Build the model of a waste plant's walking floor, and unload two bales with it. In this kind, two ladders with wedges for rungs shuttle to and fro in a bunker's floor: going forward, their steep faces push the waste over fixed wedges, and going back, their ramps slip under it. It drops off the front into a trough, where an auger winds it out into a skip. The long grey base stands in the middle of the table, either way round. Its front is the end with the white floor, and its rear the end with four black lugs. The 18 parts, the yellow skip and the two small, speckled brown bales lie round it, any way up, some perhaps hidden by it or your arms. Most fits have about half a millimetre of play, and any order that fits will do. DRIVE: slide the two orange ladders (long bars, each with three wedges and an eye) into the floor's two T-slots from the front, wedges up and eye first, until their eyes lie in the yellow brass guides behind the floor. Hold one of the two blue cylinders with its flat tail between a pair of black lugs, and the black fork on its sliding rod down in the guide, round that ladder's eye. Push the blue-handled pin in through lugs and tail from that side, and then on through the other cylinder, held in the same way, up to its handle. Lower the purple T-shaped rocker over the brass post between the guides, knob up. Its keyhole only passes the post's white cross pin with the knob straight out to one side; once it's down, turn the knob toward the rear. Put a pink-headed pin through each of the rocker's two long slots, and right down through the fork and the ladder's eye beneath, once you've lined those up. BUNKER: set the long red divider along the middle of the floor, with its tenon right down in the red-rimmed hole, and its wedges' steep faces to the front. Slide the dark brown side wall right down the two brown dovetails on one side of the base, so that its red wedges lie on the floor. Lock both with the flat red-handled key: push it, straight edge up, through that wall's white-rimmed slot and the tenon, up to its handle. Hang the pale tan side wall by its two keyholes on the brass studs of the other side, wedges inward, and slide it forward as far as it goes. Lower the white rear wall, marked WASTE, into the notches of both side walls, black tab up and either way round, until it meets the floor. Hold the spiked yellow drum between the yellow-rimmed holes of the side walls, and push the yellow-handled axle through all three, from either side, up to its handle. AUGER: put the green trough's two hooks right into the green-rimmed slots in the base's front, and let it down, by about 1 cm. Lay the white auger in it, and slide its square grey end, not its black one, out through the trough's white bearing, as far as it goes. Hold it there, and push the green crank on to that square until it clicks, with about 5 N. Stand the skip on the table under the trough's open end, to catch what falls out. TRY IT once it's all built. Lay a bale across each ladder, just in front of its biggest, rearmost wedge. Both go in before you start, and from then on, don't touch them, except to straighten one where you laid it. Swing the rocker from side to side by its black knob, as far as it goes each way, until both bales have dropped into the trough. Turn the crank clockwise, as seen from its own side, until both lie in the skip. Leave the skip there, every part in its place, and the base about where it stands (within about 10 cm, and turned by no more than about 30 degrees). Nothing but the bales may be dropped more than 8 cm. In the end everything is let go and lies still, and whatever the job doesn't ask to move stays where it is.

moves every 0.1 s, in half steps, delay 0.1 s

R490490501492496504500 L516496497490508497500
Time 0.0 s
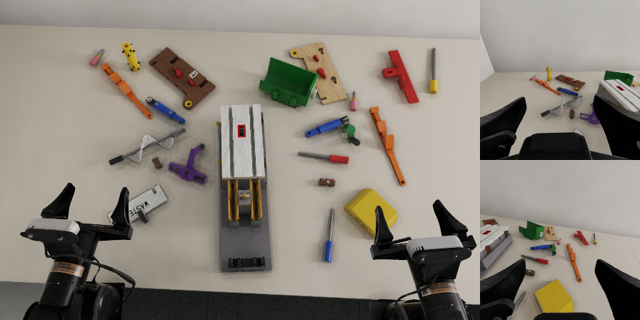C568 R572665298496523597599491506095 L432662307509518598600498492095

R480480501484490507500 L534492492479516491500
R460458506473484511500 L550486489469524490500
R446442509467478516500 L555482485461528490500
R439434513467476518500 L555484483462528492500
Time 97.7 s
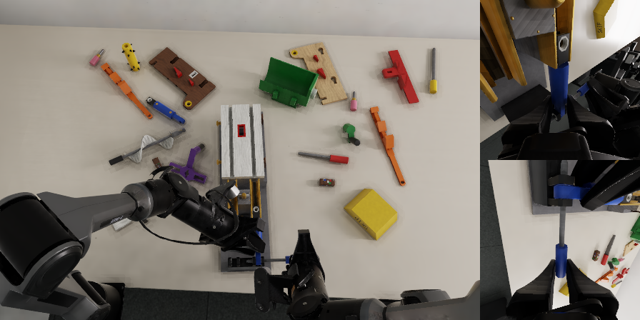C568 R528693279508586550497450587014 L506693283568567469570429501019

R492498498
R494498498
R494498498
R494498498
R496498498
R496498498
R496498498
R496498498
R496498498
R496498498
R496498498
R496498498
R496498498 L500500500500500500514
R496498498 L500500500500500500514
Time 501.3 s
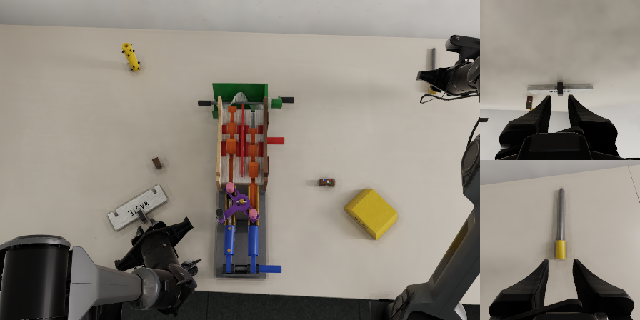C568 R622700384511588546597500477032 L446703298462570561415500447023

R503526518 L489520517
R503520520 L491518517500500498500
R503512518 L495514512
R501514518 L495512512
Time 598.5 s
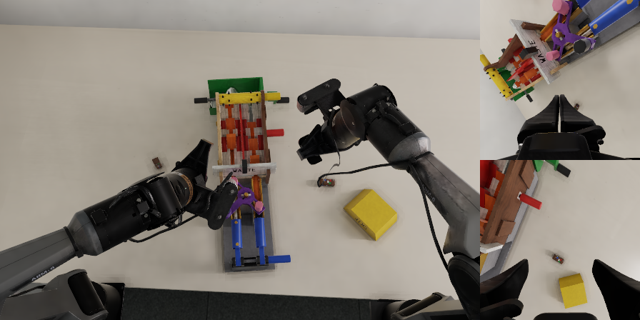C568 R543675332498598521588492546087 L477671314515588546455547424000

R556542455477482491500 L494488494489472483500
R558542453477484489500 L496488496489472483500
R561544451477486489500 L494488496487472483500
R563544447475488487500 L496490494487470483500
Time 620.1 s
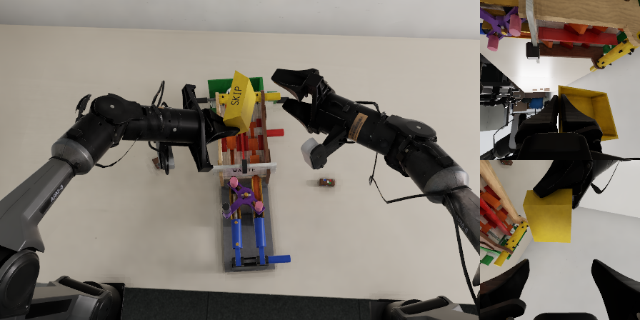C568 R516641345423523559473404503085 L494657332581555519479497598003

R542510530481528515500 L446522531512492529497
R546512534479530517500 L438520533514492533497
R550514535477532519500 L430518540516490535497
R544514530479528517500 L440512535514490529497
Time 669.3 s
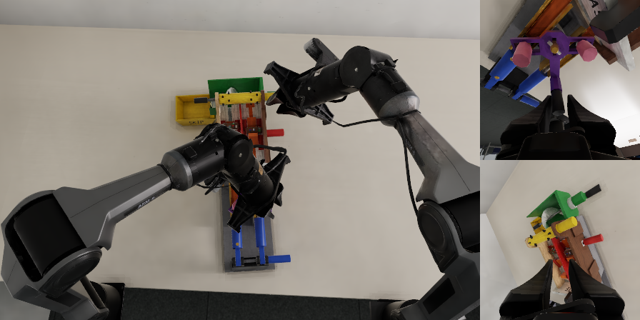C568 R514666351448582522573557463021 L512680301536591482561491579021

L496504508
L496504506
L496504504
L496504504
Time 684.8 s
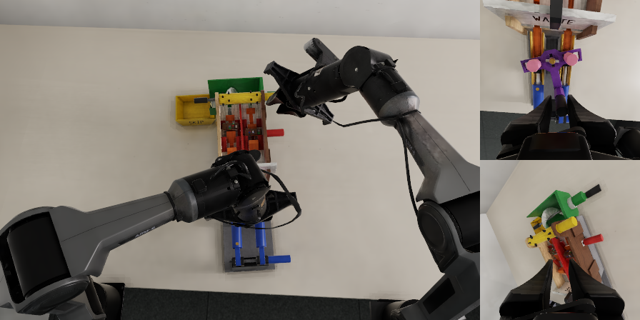C568 R514666351448582522573557463021 L502680297508600502599492509021

L466508504514548507500
L468508506514548507500
L470508508514548505500
L470508510514548505500
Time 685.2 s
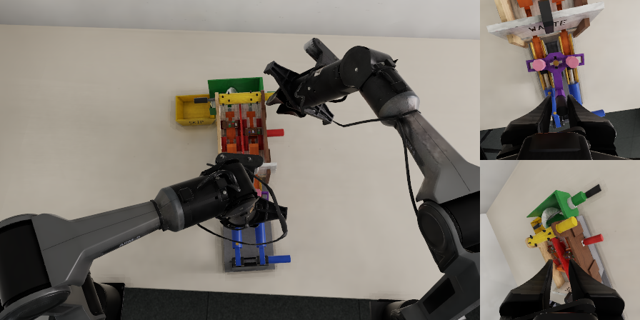C568 R514666351448582522573557463021 L498680298507599508598494482021

L471508512512548505500
L471508514512548505500
L469508516510548505500
L475508513506532506500
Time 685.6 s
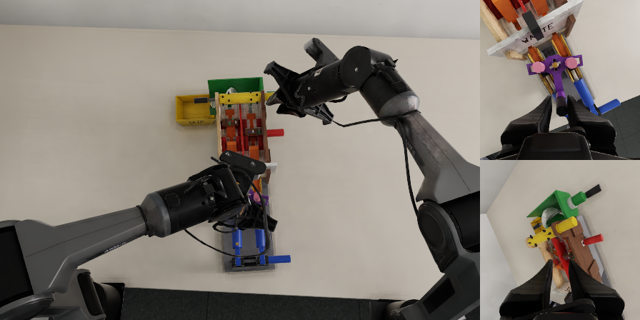C568 R514666351448582522573557463021 L495680299510599513589497455021

L477508513506530506500
L479510513506528506500
L479510515506528504500
L477510517506528504500
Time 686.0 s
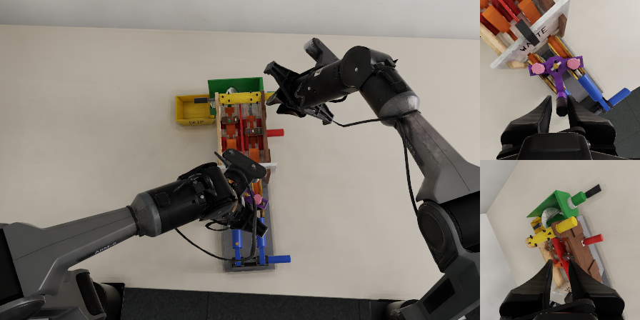C568 R514666351448582522573557463021 L493680300512598514579499439021

L477508519506528504500
L481508517506524504500
L485508513504514504500
L488510509
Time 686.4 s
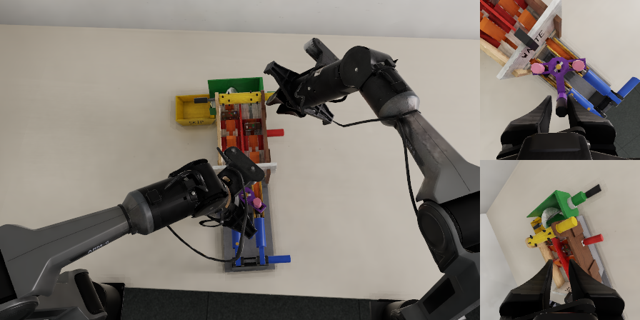C568 R514666351448582522573557463021 L491680302513598515569502427021

L490510507
L490510507
L490508507
L490508507
L490508507
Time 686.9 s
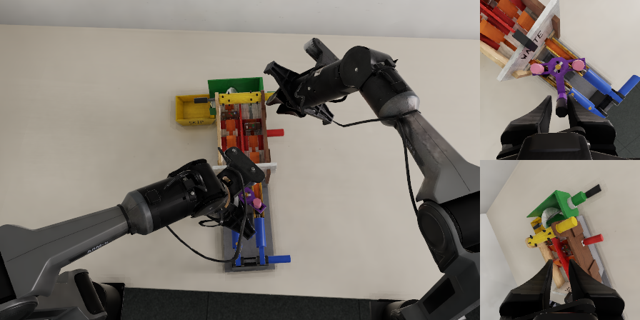C568 R514666351448582522573557463021 L491680302513598516567503426021

L490508507
L492506504
L496504502
L496502500
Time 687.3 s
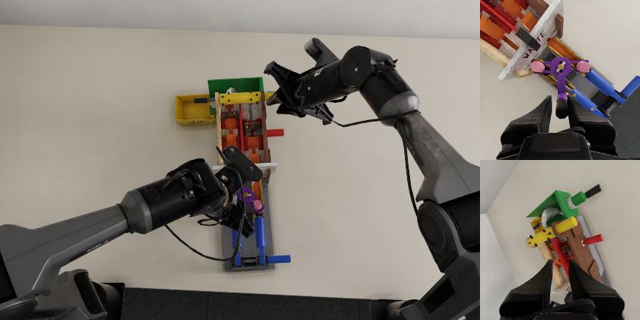C568 R514666351448582522573557463021 L491680302513598516568503427021

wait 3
L507502488498498500500
L515502477498496500500
L517502475
L521502475494480498500
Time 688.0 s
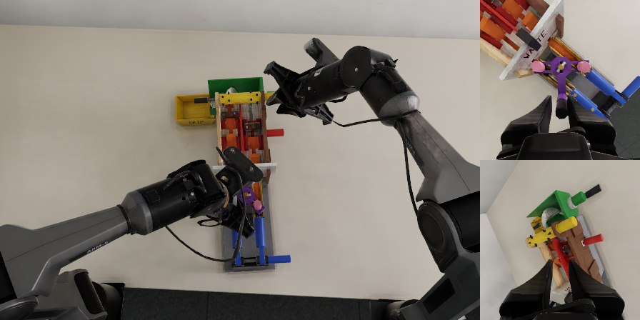C568 R514666351448582522573557463021 L491680302512598517568504427021

L525502473490466497500
L523500477490470497500
L527494479490468495500
L531492480490466495500
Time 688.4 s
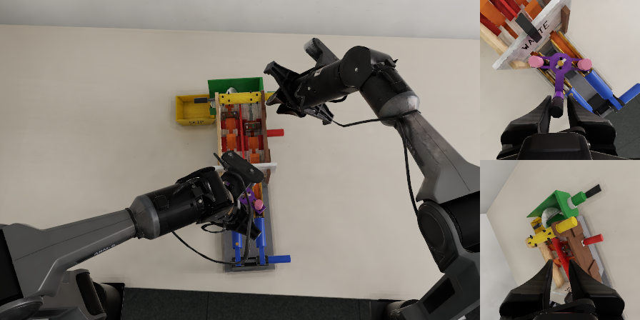C568 R514666351448582522573557463021 L491682300509598516578504437021

L531492480492468492500
L533492480490466493500
L539492478489464491500
L539492478489468491500
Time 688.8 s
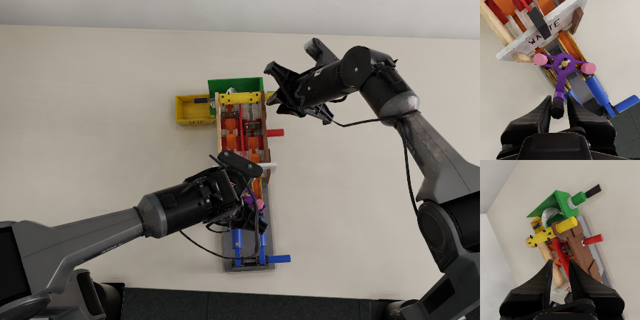C568 R514666351448582522573557463021 L492682300505599515588503452021

L537492478491478490500
L535492480493490490500
L533492482493496490500
L533492482495498490500
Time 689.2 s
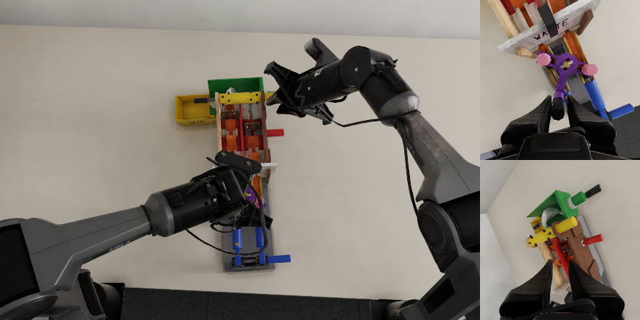C568 R514666351448582522573557463021 L492682300503599514592503462021

L533492482495498490500
L533492482495498490500
L529492484495500490500
L520494491498500492500
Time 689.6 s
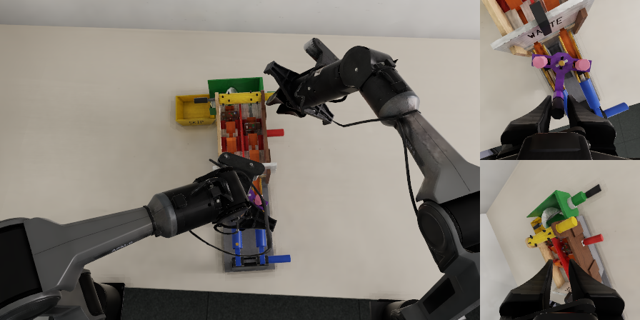C568 R514666351448582522573557463021 L494682298504599513593501463021

L510496497
L504498500
hold
hold
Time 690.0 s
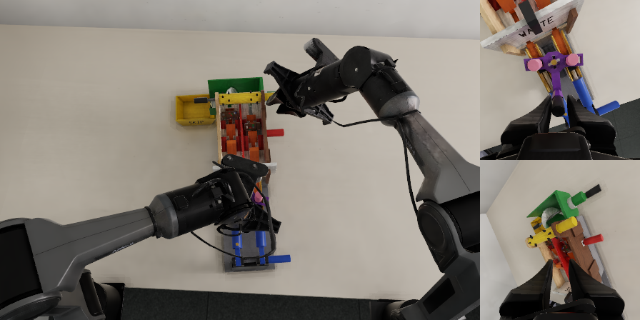C568 R514666351448582522573557463021 L496681297507599512593498463021

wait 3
L502498502498488500500
L508498500494476498500
L510498497490466499500
L508502496488462501500
L508504494484456501500
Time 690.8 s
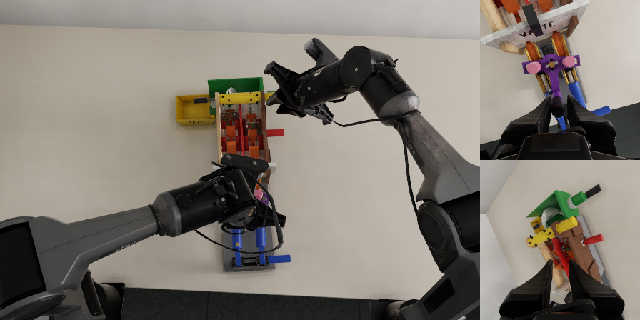C568 R514666351448582522573557463021 L499680298508599511596495474021

L508504494482452501500
L510504495480450501500
L510506497480450501500
L510506497478450501500
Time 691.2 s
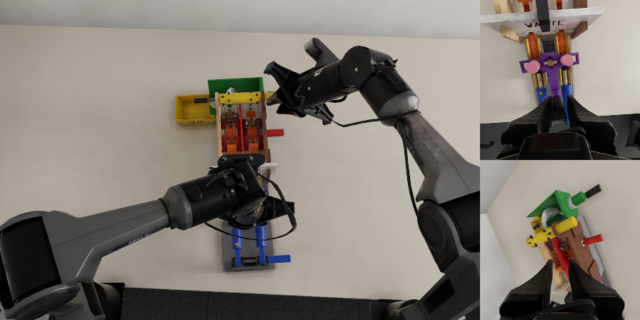C568 R514666351448582522573557463021 L502680297509599506600491500021

L510506499478450499500
L510504501476450497500
L510504501476452495500
L512504503476452495500
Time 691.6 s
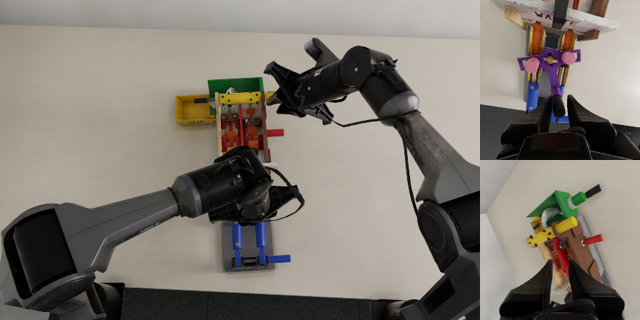C568 R514666351448582522573557463021 L505680298511599498596490528021

L512504505476452493500
L510504505480460493500
L508504504482468493500
L510504505486474493500
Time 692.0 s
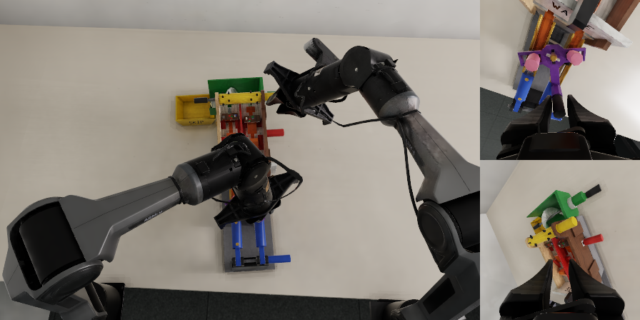C568 R514666351448582522573557463021 L507681299517598491586490551021

L510502507488474493500
L511502509488474493500
L511504511487474491500
L511504511489474491500
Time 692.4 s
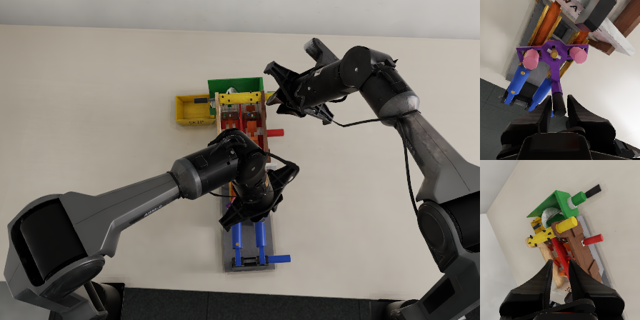C568 R514666351448582522573557463021 L509681299522597487578491562021

L509504512489474491500
L507506512487474489500
L507506516485472487500
L509504518487474485500
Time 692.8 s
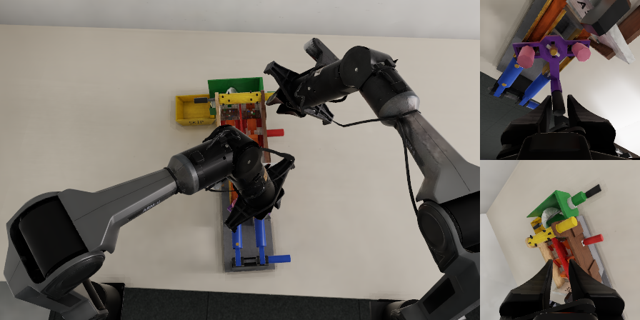C568 R514666351448582522573557463021 L511680300529594484568491572021

L505504514491482490500
L503504510498490494500
L501504510500494498500
L498506508
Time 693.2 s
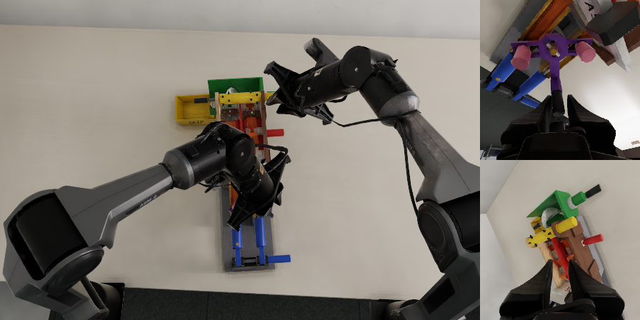C568 R514666351448582522573557463021 L512680301535592482562492578021

L500506508
L498506508
L500504506
L500504506
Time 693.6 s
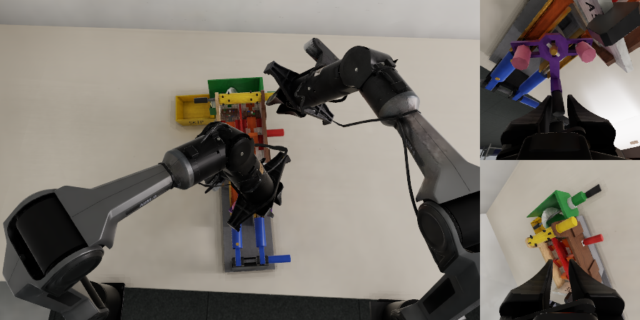C568 R514666351448582522573557463021 L512680301535592482561492579021

L500504506
L500504504
L498504504
L498504504
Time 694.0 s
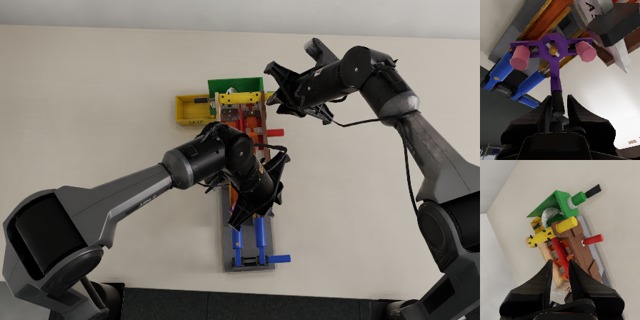C568 R514666351448582522573557463021 L512680301536592483560491579021

L498504504
L498504504
L498504504
L498504504
L498504504
L494504494502500502500
L489504487504500504500
L485506479509512510500
L481506477511522515500
L479506475509524516500
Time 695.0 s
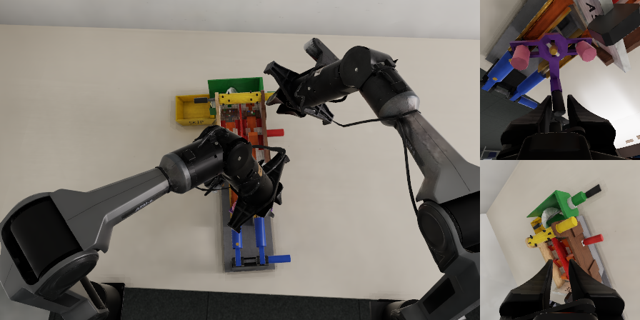C568 R514666351448582522573557463021 L512680301536592486560488579021

L477504475507526518500
L472504471505530520500
L470504472505530520500
L466504472507534522500
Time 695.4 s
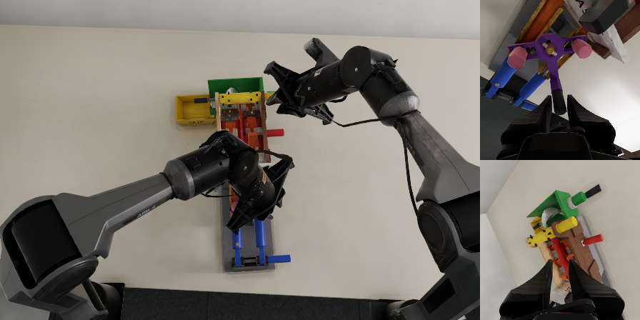C568 R514666351448582522573557463021 L512681300531594489568485572021

L465504474507538522500
L469500478505530520500
L471500478499522516500
L471500478495514514500
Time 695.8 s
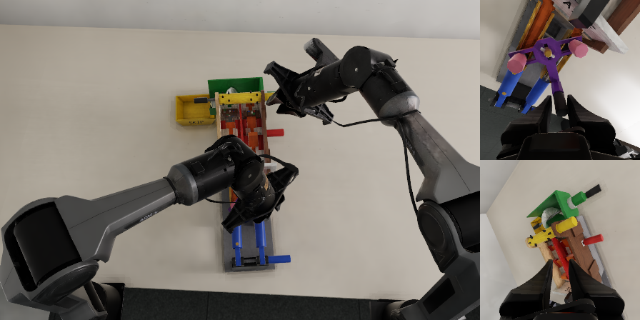C568 R514666351448582522573557463021 L511681300526596492577484561021

L473500475493510514500
L473500475493510514500
L473500477493508514500
L473502477493508514500
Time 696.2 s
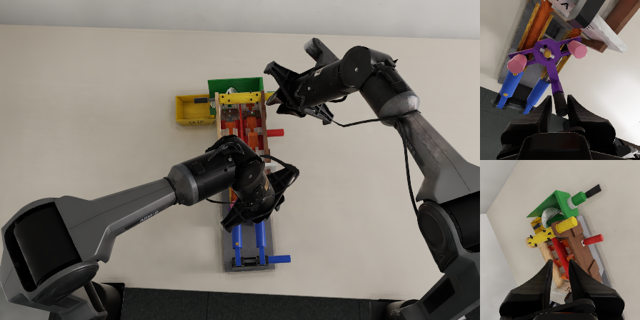C568 R514666351448582522573557463021 L510681300525596492579484559021

L477502479493506512500
L481502485494504508500
L490500495
hold
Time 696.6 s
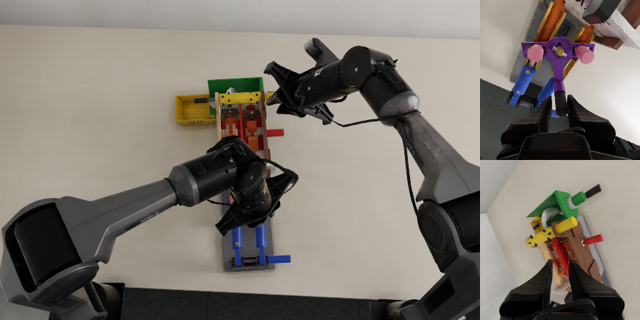C568 R514666351448582522573557463021 L507681297519597488581491557021

hold
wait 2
L498500504504508502500
L496500508506514506500
L488500505513528509500
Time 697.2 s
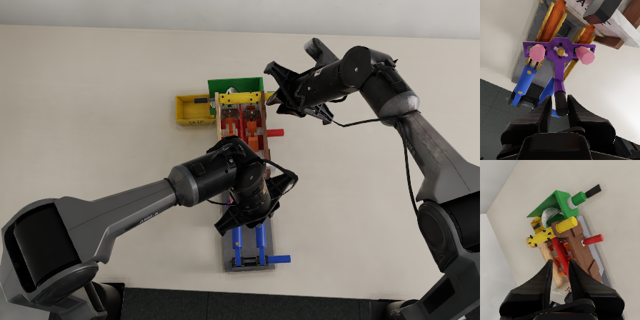C568 R514666351448582522573557463021 L507681297519598488583491556021

L482500503517538513500
L480502501519546513500
L478500501521548511500
L478498503520548507500
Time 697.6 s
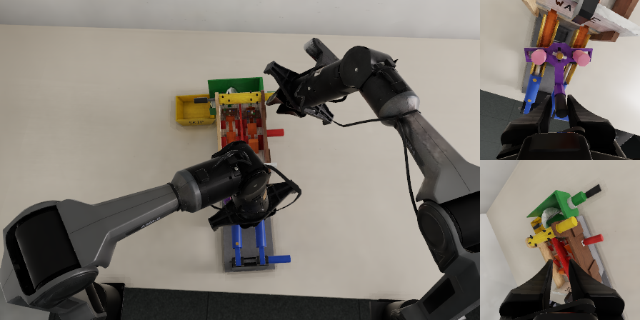C568 R514666351448582522573557463021 L504681297511599493593493536021

L476500501520548507500
L478500503518548505500
L480500505518548505500
L482500509518548503500
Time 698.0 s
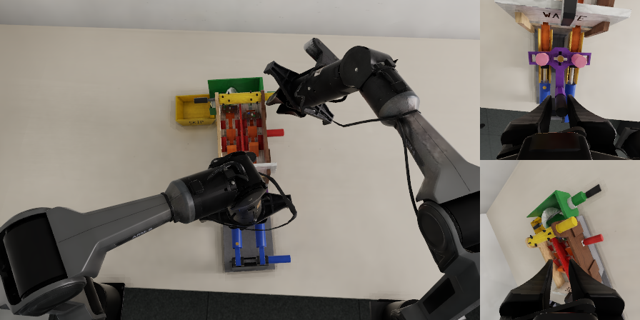C568 R514666351448582522573557463021 L500681296505600501599495510021

L485500511518548501500
L485500513518548499500
L487502513516550499500
L487502515516550497500
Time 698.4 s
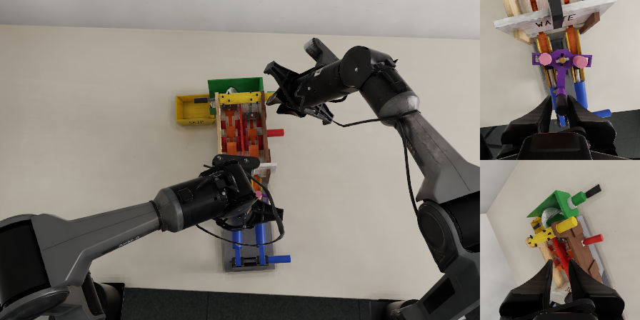C568 R514666351448582522573557463021 L496681297504600507598497482021

L487500517514550497500
L487500519514550499500
L485500521514548499500
L491500519510532499500
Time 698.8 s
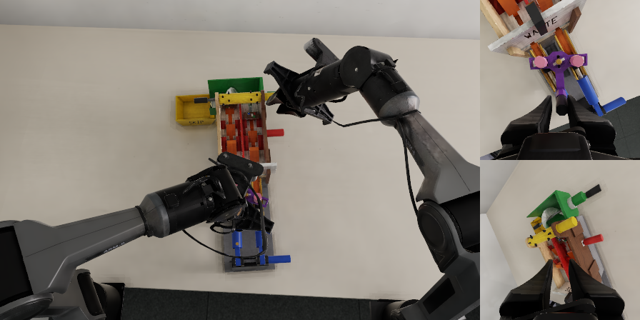C568 R514666351448582522573557463021 L493681298508599512589499455021

L491500519508528500500
L491500519508530500500
L491500521508530498500
L493500520508528498500
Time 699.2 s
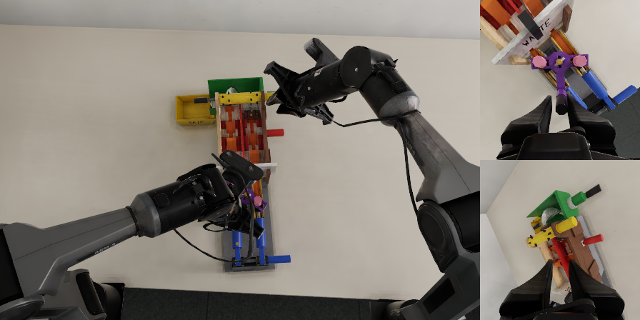C568 R514666351448582522573557463021 L491681300509599514579501439021

L493500522508526498500
L495500520508522498500
L499500518506514498500
L501500514504506498500
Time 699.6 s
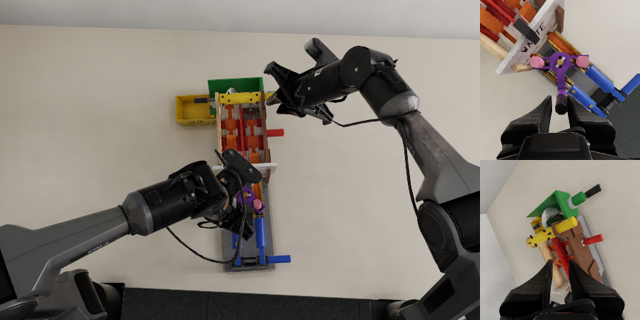C568 R514666351448582522573557463021 L490681301511598515569503428021

L503500514
L503500514
L503500512
L503500512
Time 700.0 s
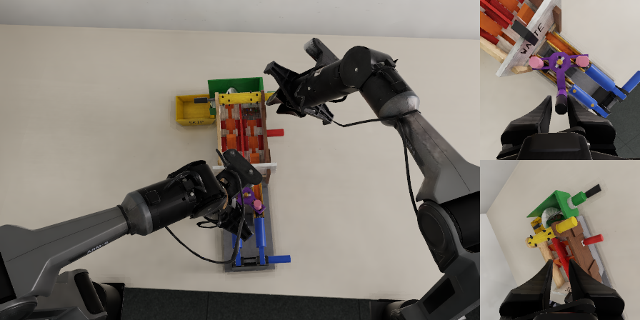C568 R514666351448582522573557463021 L489681301511598515567503426021

L503500512
L503500510
L504500508
L504500506
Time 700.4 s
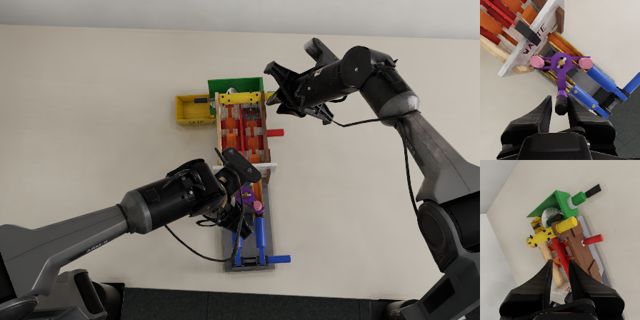C568 R514666351448582522573557463021 L489681302511598515568503427021

L502500506
hold
hold
hold
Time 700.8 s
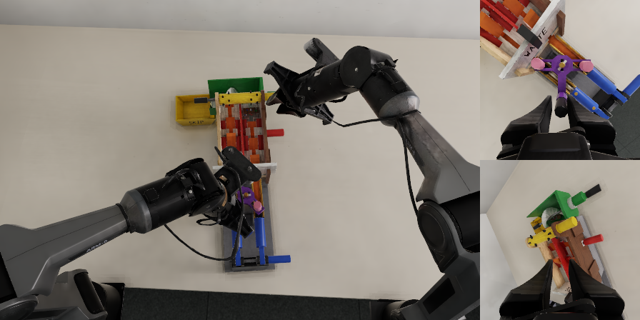C568 R514666351448582522573557463021 L490681302512598515568503427021

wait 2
L509500487
L517500479
L519500479
L521500477496486498500
L523500475492474496500
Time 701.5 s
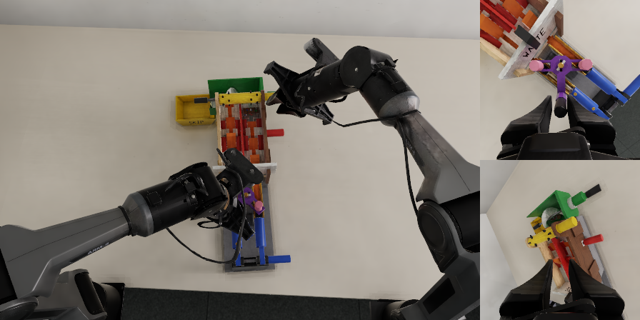C568 R514666351448582522573557463021 L490681302511598517568505427021

L521500477492476494500
L519498477490472497500
L521498477488468499500
L521498475488470499500
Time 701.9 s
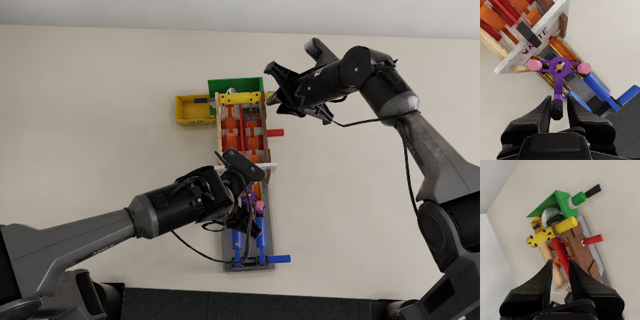C568 R514666351448582522573557463021 L492681301510598517578503437021

L525498473488468497500
L529498472488466495500
L531498472488468495500
L529498472490480495500
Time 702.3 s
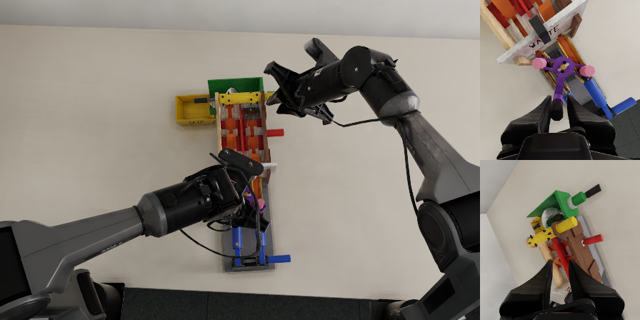C568 R514666351448582522573557463021 L493681301506598516588502452021

L525498475492490494500
L523498477494496494500
L521498479494498494500
L521498479494500494500
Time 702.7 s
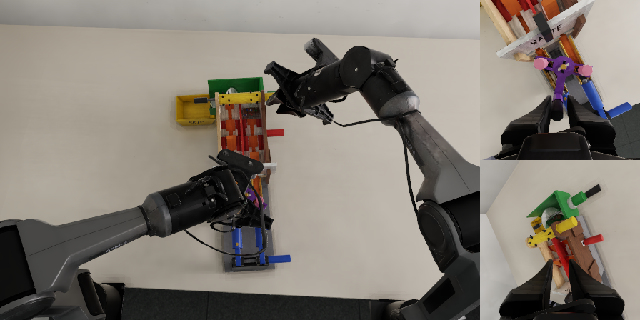C568 R514666351448582522573557463021 L493681300506599516591502458021

L521498479494500494500
L519498481494500496500
L511498485
L504500492
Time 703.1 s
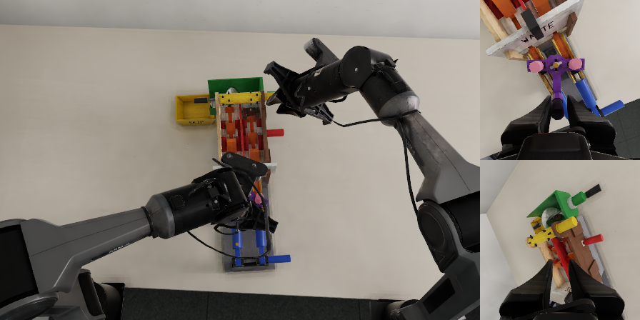C568 R514666351448582522573557463021 L496681298508599513591499458021

hold
hold
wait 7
L502500500496486500500
L506500498494472498500
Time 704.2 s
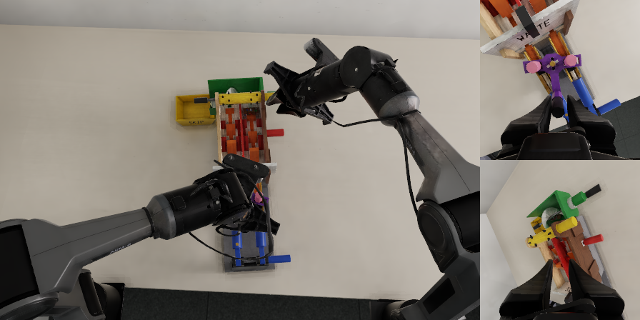C568 R514666351448582522573557463021 L496681298508599513591498459021

L512498497490460499500
L514498495488456497500
L518498495486454497500
L522500497486452495500
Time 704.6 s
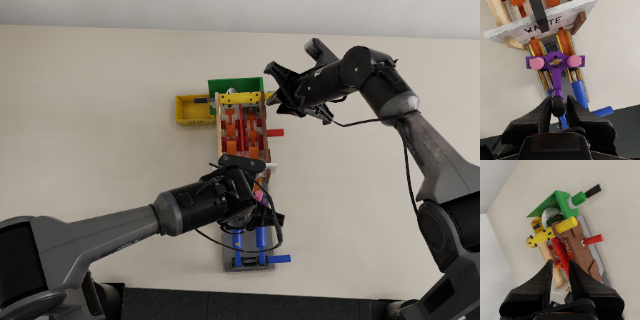C568 R514666351448582522573557463021 L497681297506599509597496478021

L524500501484450495500
L524500503484448495500
L522498507482448495500
L523498509482450493500
